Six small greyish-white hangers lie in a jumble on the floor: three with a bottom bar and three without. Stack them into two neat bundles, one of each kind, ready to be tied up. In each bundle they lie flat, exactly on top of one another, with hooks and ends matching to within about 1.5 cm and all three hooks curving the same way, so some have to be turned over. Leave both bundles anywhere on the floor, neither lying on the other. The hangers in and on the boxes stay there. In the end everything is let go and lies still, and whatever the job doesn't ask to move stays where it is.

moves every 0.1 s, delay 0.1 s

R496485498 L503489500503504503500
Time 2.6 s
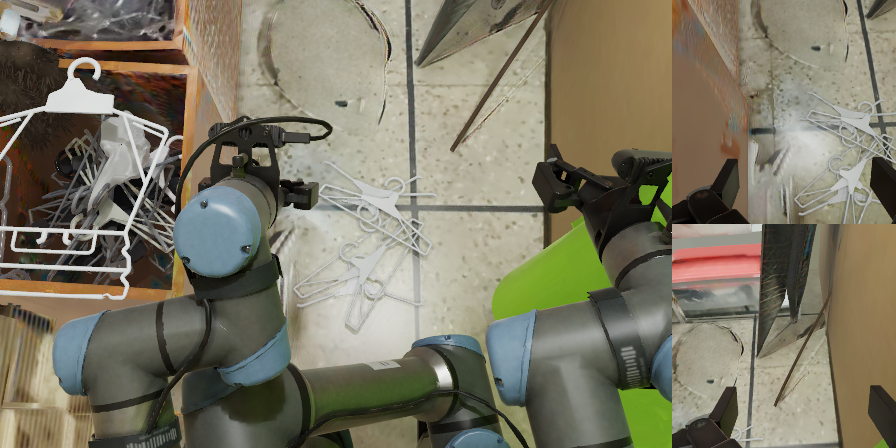C573 R571663321504555583600503493088 L473698325502587550600501494088

R491471497500500498500 L506478500505508505500
R482447494500501497500 L512457501510515510500
R475435492500501497500 L516446502512520513500
R473433486495502503500 L521437513513529520500
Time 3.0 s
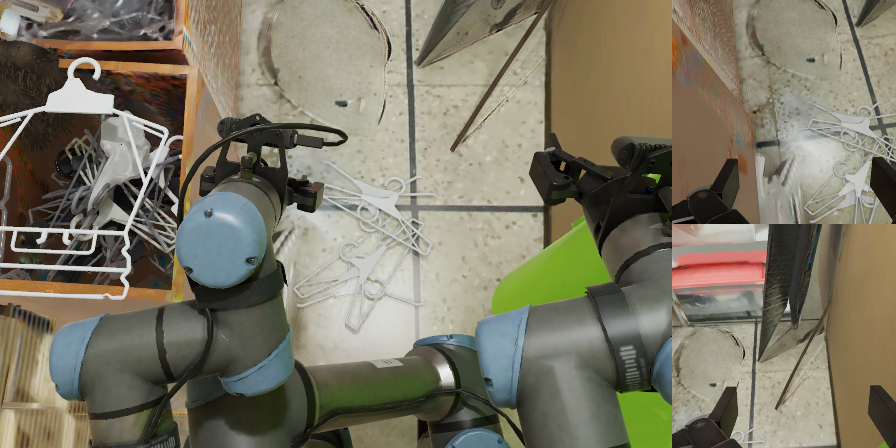C573 R566650320506555583600501493088 L476688326502583556598510482088

R477442482491502508500 L523438524512534524500
R483460475485500516500 L523454549508537528500
R487470471483498519500 L522469564505537530500
R485482472484495520500 L527506566499535528500
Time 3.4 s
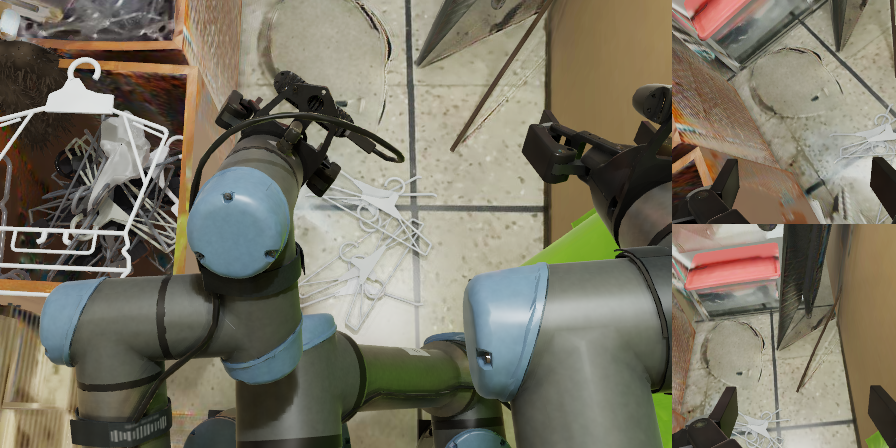C573 R557630312499565576599512491088 L484668337505575566574542447088

R479486475486493518500 L533531556496533525500
R479491480490493516500 L535559540492527519500
R481492483492495514500 L532567533490524516500
R486492486494497511500 L525574525488519513500
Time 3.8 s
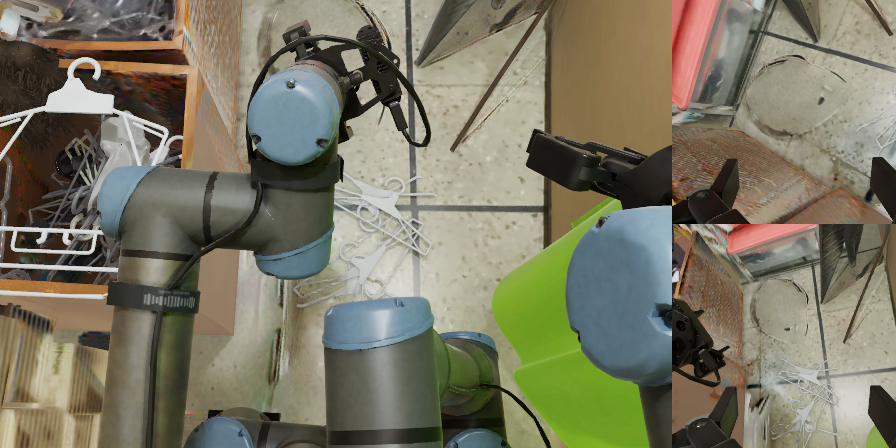C573 R550625304478574563594533495088 L496680356507580560533555423088

R488492487495497510500 L519576525487518512500
R489493489495498509500 L514579521487515510460
R488494489495499510500 L513580519487515510460
R483496490495499512500 L513581514487515509460
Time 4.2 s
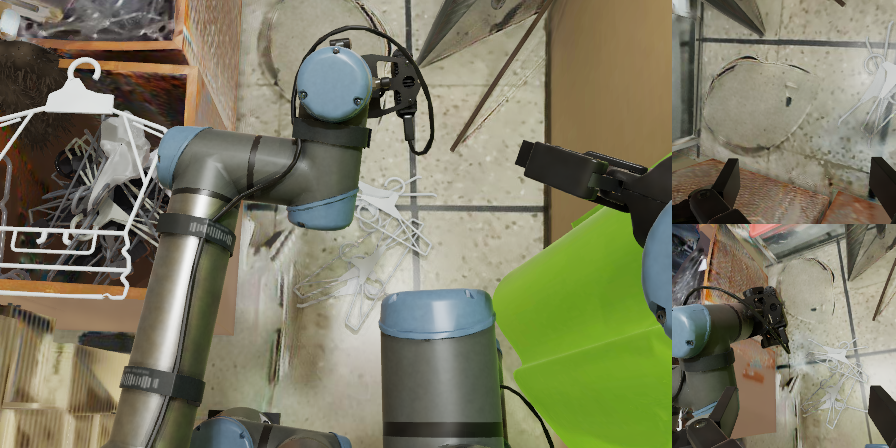C573 R545623299466575557589545495088 L503708365506589544506544410079

R481497489495500514500 L514581511487515509460
R477498490494500515500 L515582505487515508462
R476497490493501516500 L515582501487515508473
R480497491493502514500 L510582497486514507488
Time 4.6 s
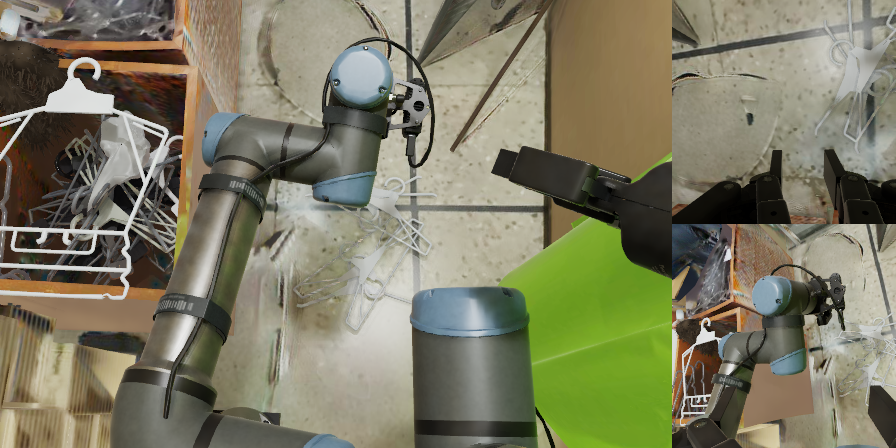C573 R537621296453571552580559492088 L508738368502596528485528405024

R486497492494503511500 L504583496486512507500
R498498494494505505500 L494582494485509506500
R506499495494505502500 L488582493485507505500
R515500496495506498500 L482571492486504504500
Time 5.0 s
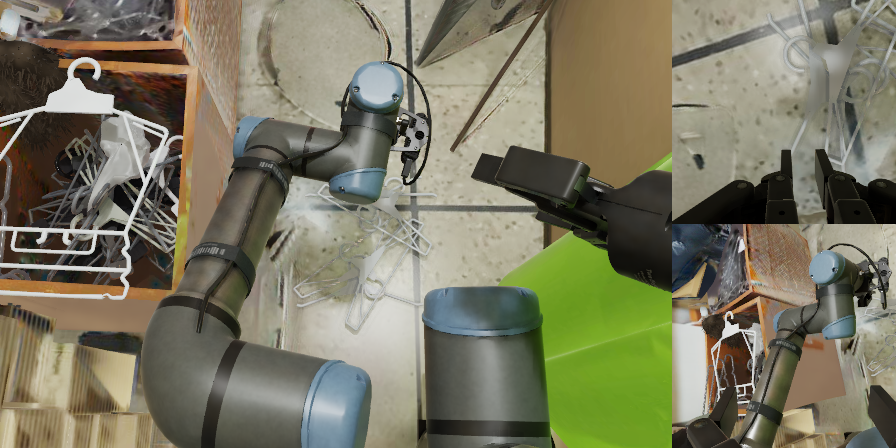C573 R533620293447569549572567483088 L509768366497599510469509405018

R517501497496505496500 L481562492488502503500
R516501498497504495500 L483543494492501502500
R513501499498503496500 L487532495494500501500
R507501499 L493515497
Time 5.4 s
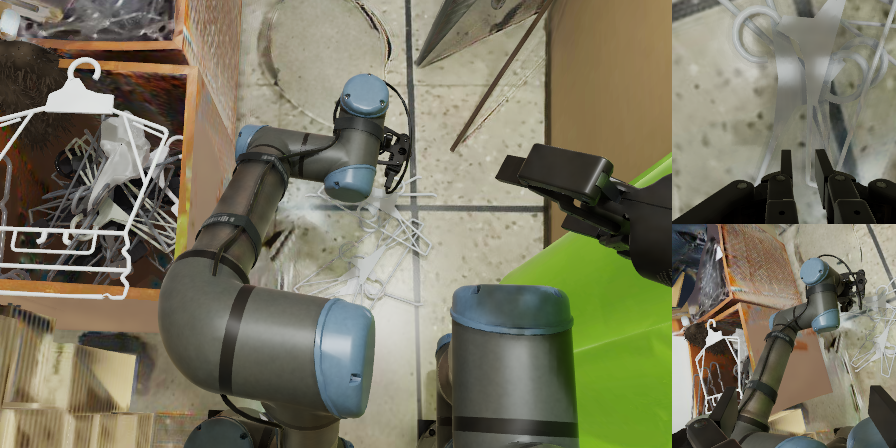C573 R538621292453574548574563476088 L503789364493600497466495406018

R504501500 L497507499
hold
hold
hold
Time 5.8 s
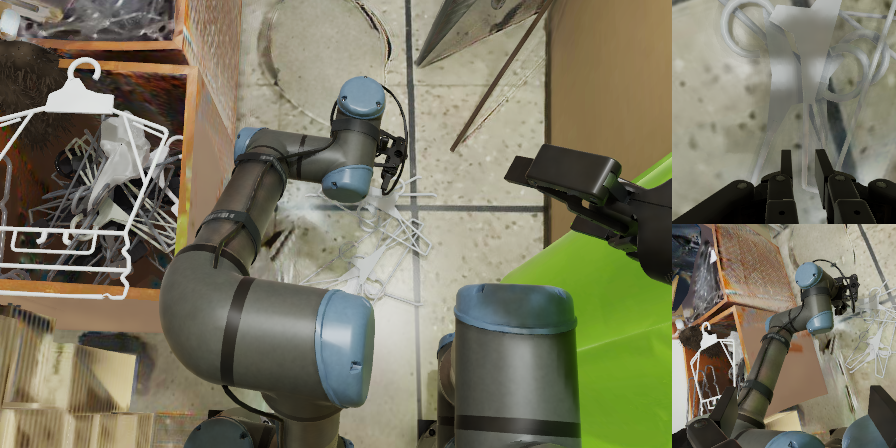C573 R539621292454575549574562475088 L502791363493600495467493406018

hold
L499507498500501501500
L498514497
L497521496500501502500
L497524496
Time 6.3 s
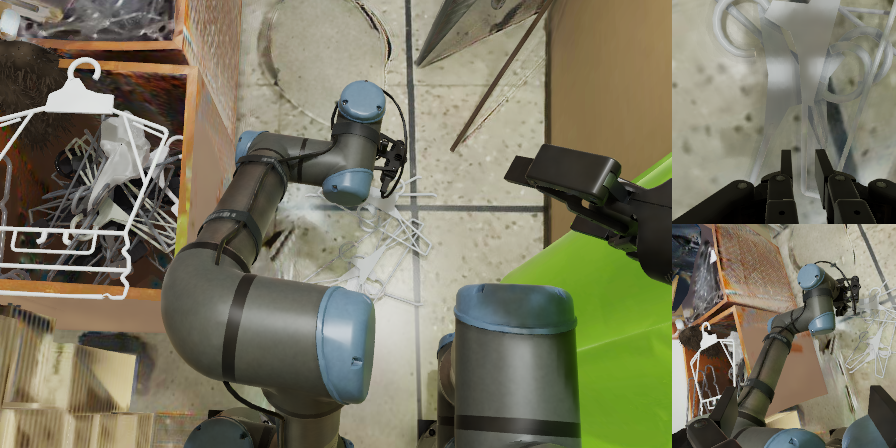C573 R539621292454575549574562475088 L501795362492600495466493406018

L498519497
L499514498
L499506500
L499503499
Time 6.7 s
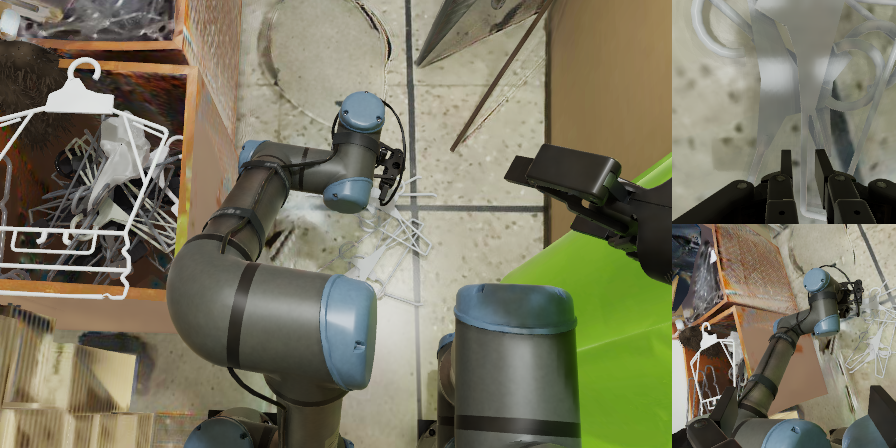C573 R539621292454575549574562475088 L500801362491599495466492406018

hold
hold
L500500501500500501482
L500500501500500501482
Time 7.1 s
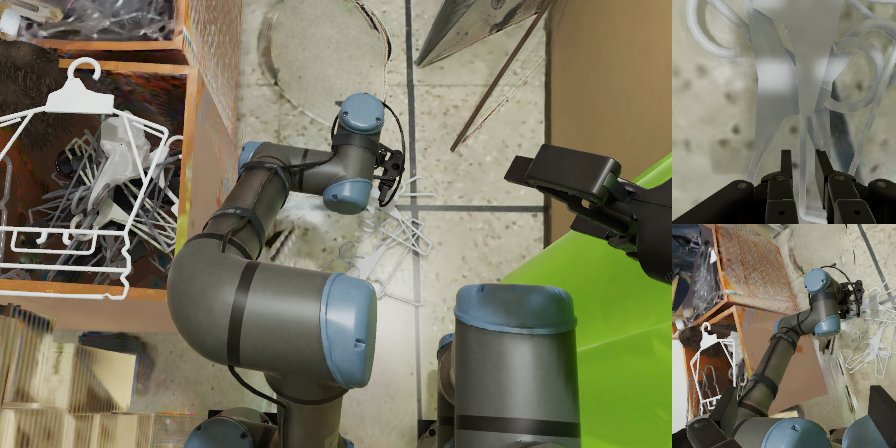C573 R539621292454575549574562475088 L500801361491599495466492406018

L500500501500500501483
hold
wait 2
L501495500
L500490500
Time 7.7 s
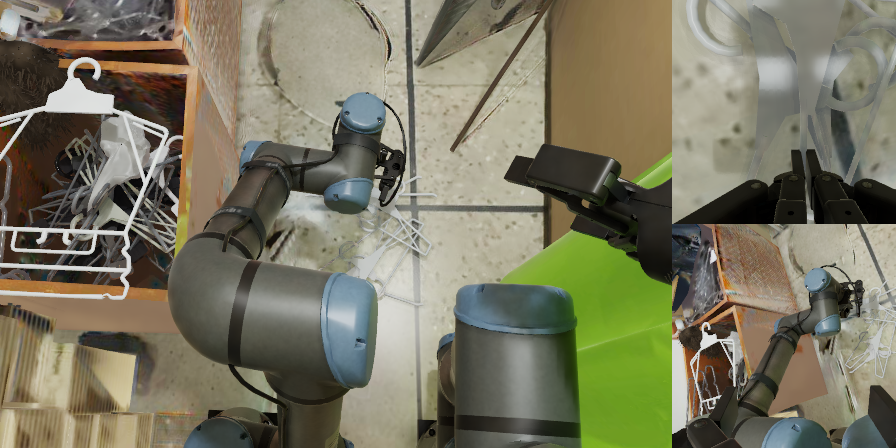C573 R539621292454575549574562475088 L500801361490599495466492406004

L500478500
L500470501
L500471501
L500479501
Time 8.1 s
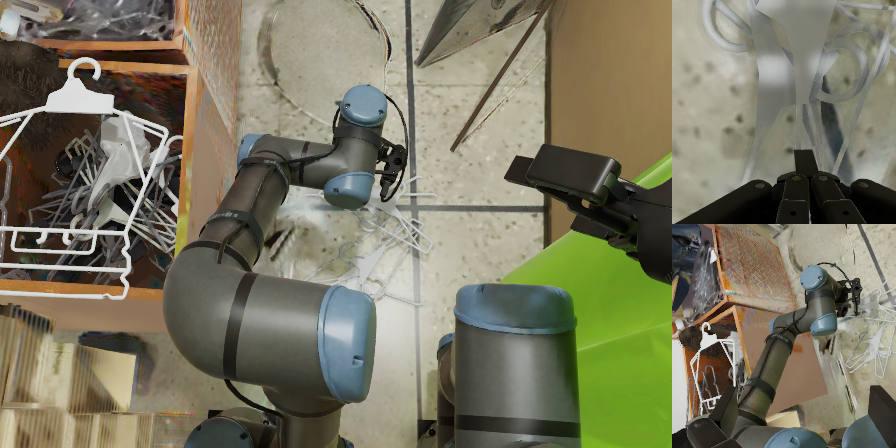C573 R539621292454575549574562475088 L500794361490599494466491406000

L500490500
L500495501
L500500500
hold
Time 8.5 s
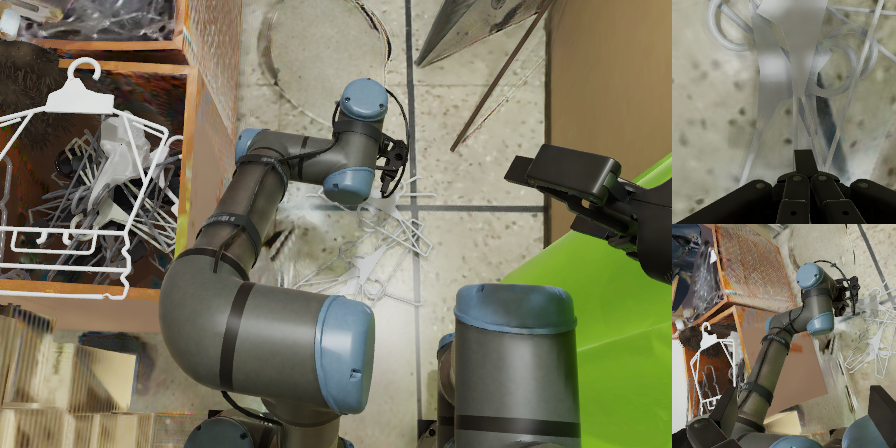C573 R539621292454575549574562475088 L500790361490599494466491406000

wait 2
L501502500500501502518
L501503500500502504518
L502506501500501503516
L501507502
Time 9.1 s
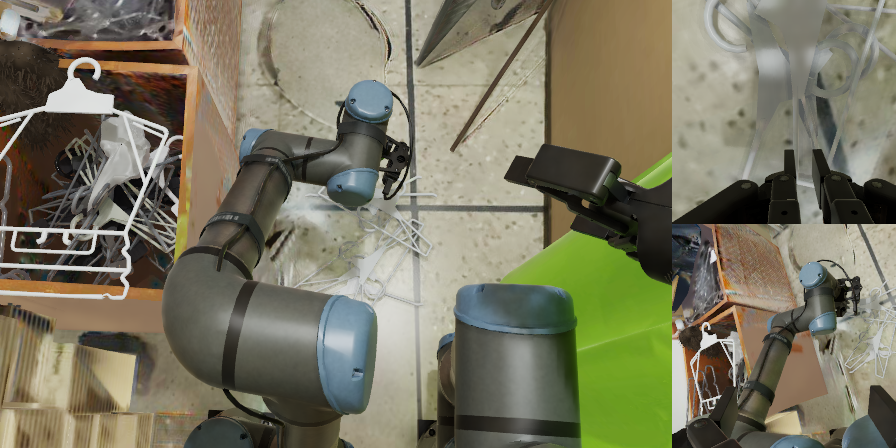C573 R539621292454575549574562475088 L501791361487599495465491407016

L501506502
L500503501
hold
hold
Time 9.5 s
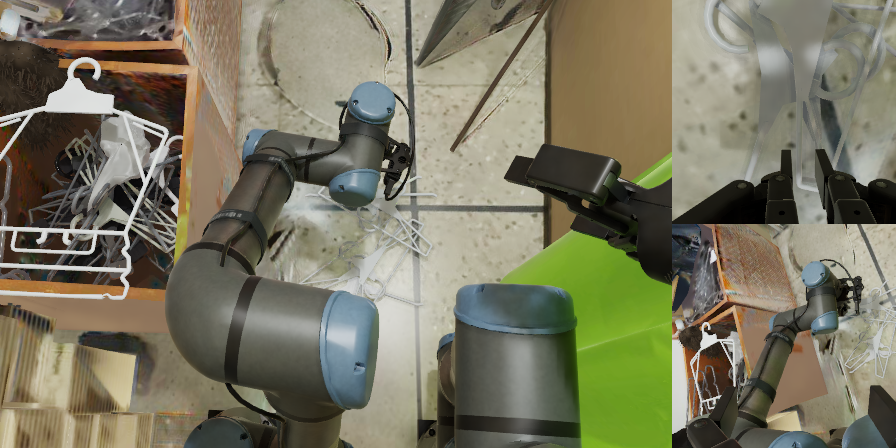C573 R539621292454575549574562475088 L501793362487599495465491407018

L499507500
L498514500501500501500
L497520500
L497521499
L498517499
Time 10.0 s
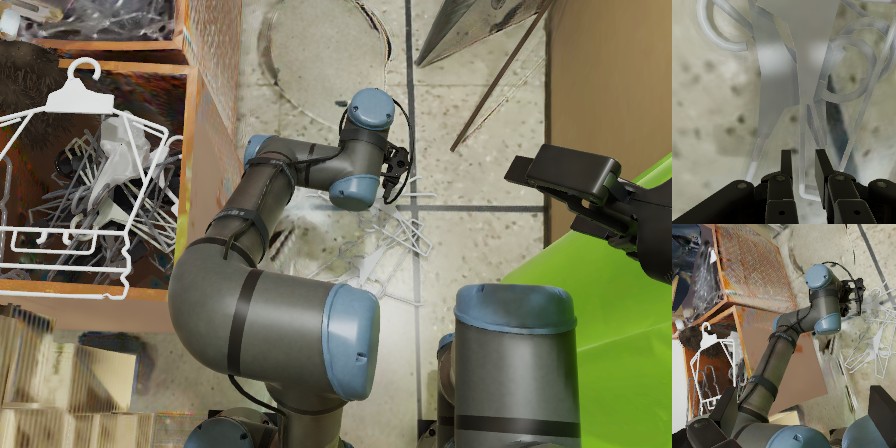C573 R539621292454575549574562475088 L500798362486599496465491407018

L498513499
L499506500
L499503499
hold
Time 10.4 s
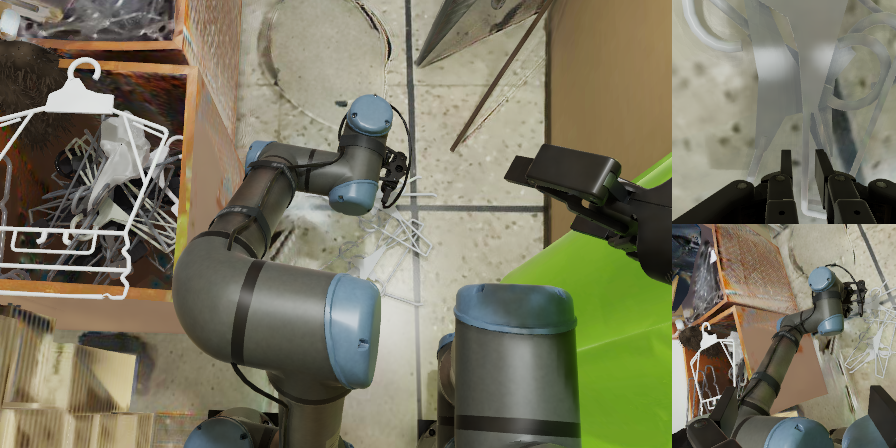C573 R539621292454575549574562475088 L500802362486599496465491407018

hold
L500500500500500500482
L499500500500500500482
L499500500500500500484
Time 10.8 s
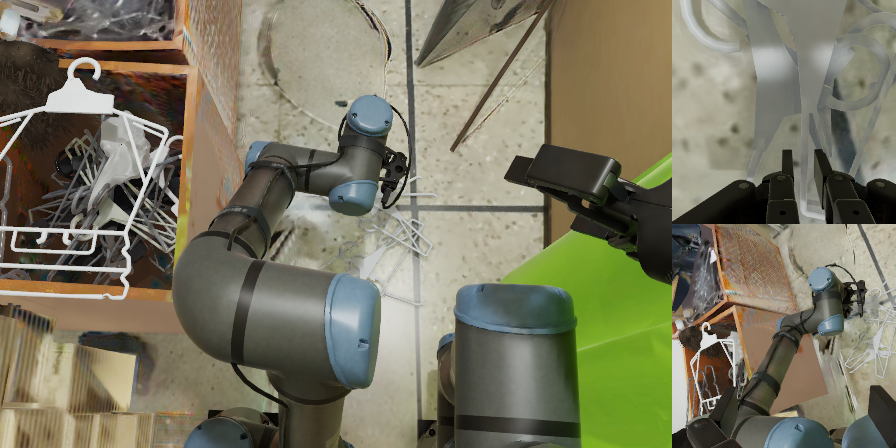C573 R539621292454575549574562475088 L500802362486599496465491407011

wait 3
L500495500
L500490500
L500478500
L501470501
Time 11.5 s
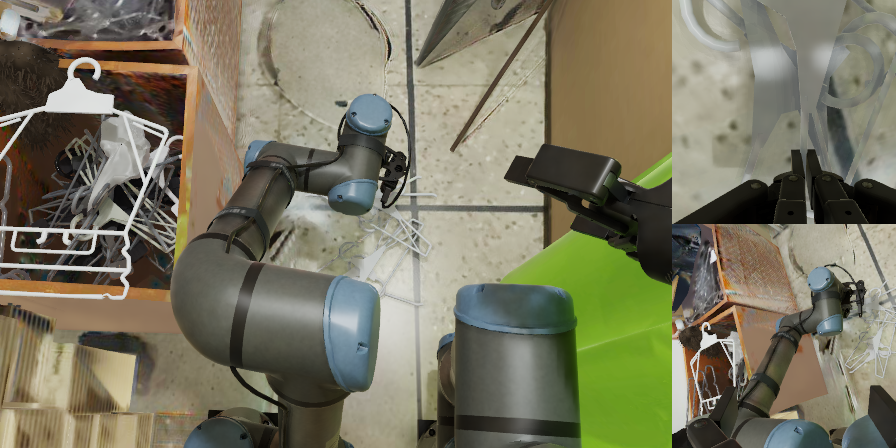C573 R539621292454575549574562475088 L499800361486599495465491407004

L501472502
L500480501
L500490501
L500495501
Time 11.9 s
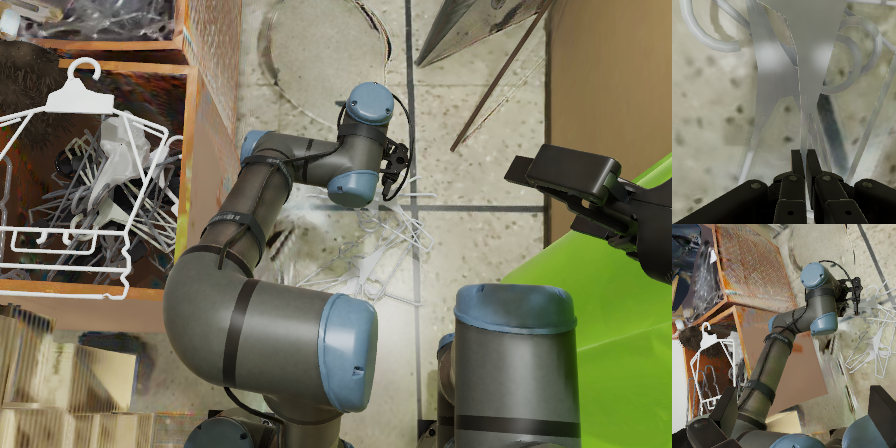C573 R539621292454575549574562475088 L500791361486599495465491407004

hold
hold
hold
R500500500510483489463 L502491498499501499496
R500500500521467478463 L503482496497502499496
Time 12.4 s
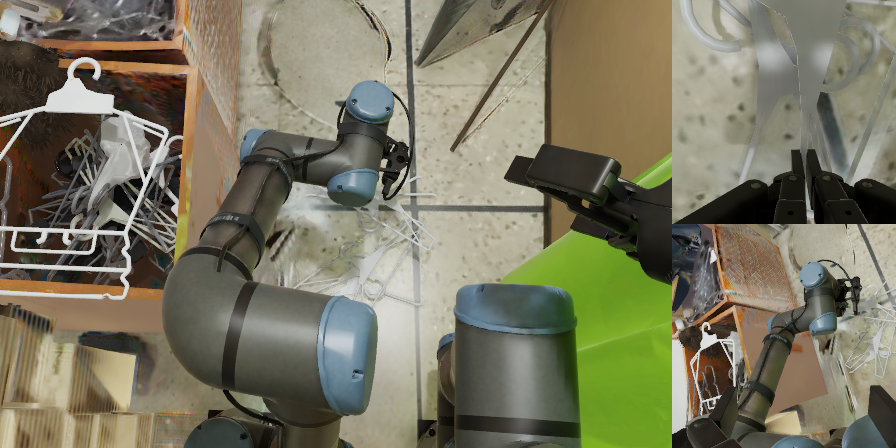C573 R539621292454575549576561477087 L500790362486599496465491407004

R501500500528454471463 L508458490494506498496
R502500501528455471478 L510442486492508497496
R502500501528455471493 L513423481491509493496
R502500501529455471500 L512417479490508490496
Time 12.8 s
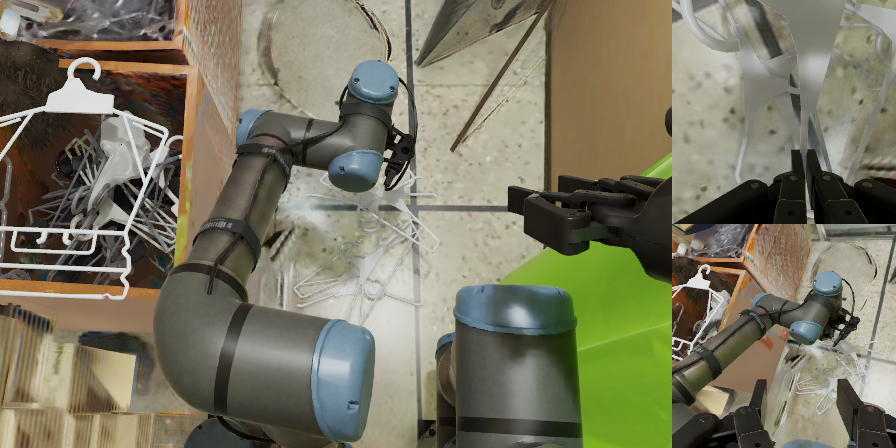C573 R540621292455575548588529538050 L502775357488599488458484411004

R501500501528455471500 L511411477490505485496
R500500501528455471500 L509413477490502482496
R500499501528455471500 L507413477492499480496
R500499501528455470500 L506412477493498479496
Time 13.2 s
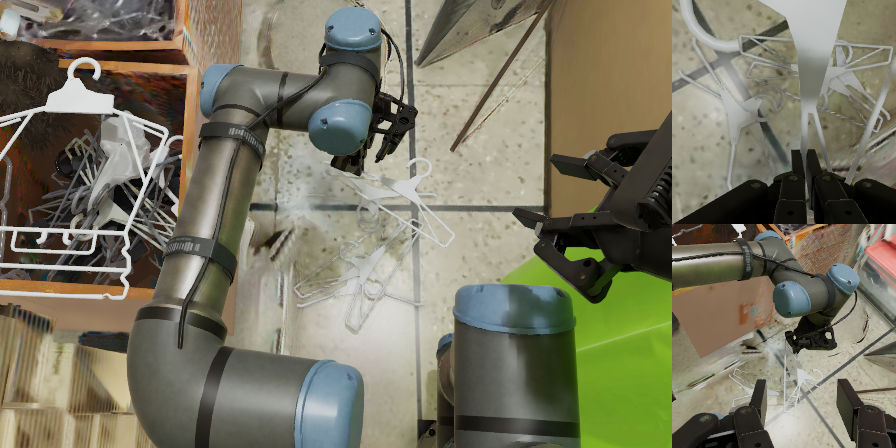C573 R540621292455574549553478582050 L506743349506597476450482415004

R500499501528455470500 L506412475495496479496
R501499501528455471500 L506413475496496479496
R500499501528455471500 L507413475498495480496
R500499500528455471500 L507413475499495480496
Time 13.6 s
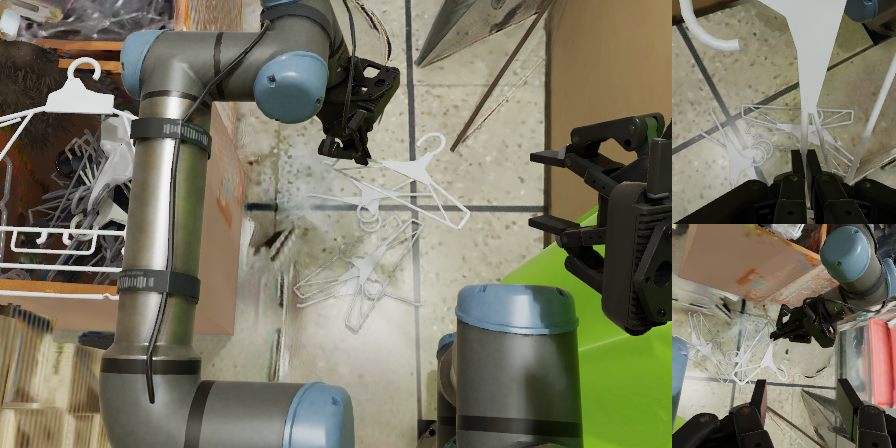C573 R540621293455574549486440579050 L508711340532590470450489414004

R500499500528455471500 L506412475500493479496
R499499500528455471500 L505412476501491478496
R500500500518471482500 L510422475501492483496
R501500500508488492500 L516432474501494488496
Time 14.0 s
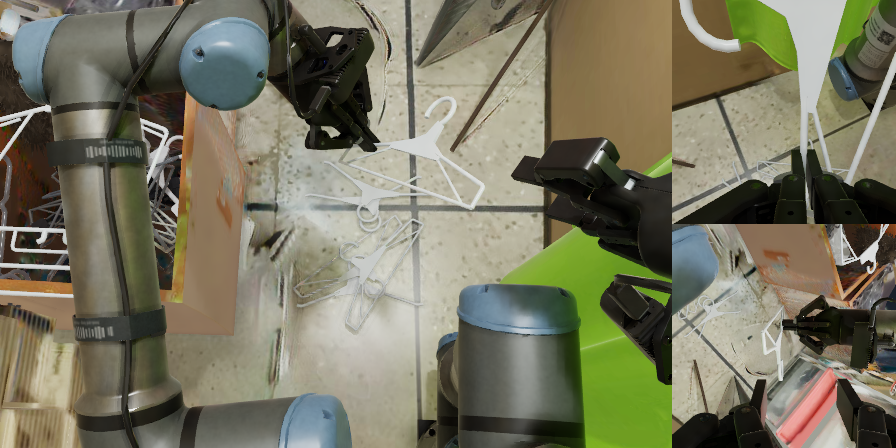C573 R540620293454574549430436531050 L510679331557578473457501410004

L519451475501498495496
L519461478
L516474483
L514478486
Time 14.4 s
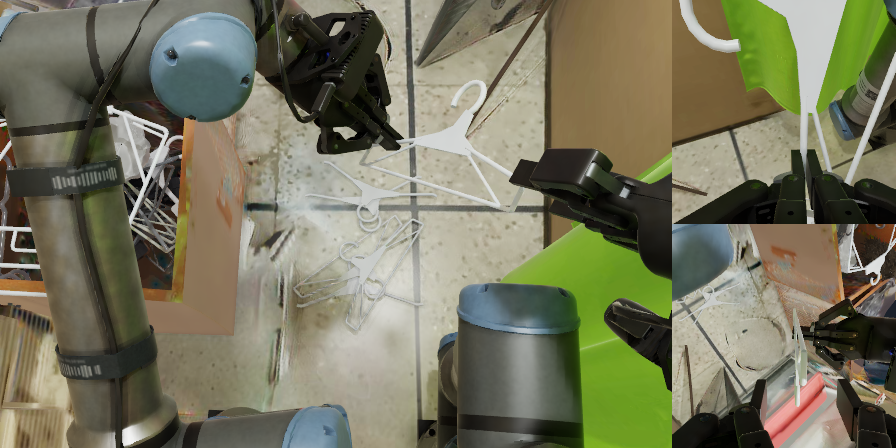C573 R540620293455574549426438526050 L516661322563574476460505409004

L508489493
L504495497
R500500500500500500460
R500500500500500500460
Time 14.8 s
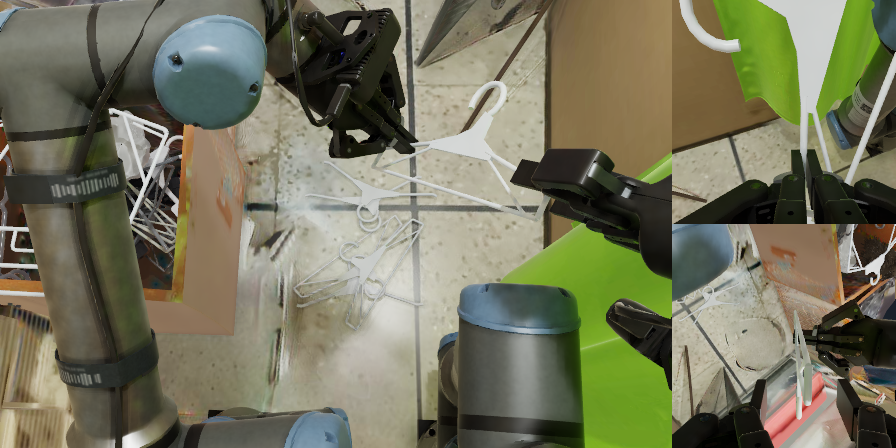C573 R540620293455574549426438525050 L519657319563574476460505409004

R500500500500500500460
R500500500500500500466
R500500500500500500481
R500500500500500500490
